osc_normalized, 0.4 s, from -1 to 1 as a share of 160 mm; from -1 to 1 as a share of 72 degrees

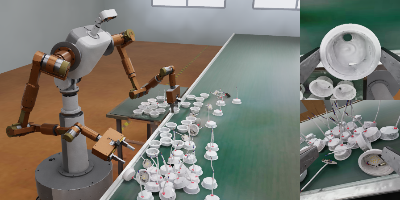R 427 -459 108, 93 0 -37, -11 -96 -27, 84. L 440 308 61, 10 -1 -99, -5 -100 0, 72. Camera 991 -1671 874, -33 88 -34, 94 35 0

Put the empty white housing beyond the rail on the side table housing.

[0.000, 0.000, 0.000, 0.000, 0.000, 0.000, -1.00, -0.656, 0.120, 0.024, 0.004, 0.000, 0.133, -0.62]
